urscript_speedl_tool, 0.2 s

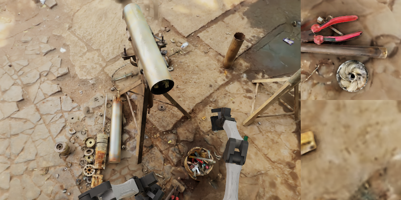R 481 1371 471, -5 95 32, 99 1 13, 39. L -6 1247 49, 41 87 -29, -58 0 -81, 74. Camera 1387, 1 89 46, 100 -1 0

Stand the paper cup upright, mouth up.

speedl(in_tool([0.000, -0.003, -0.001, 0.00, 0.00, 0.00]), a=5) # right
rq_move(127) # right
speedl(in_tool([0.000, 0.000, 0.000, 0.00, 0.00, 0.00]), a=5) # left
rq_move(1) # left
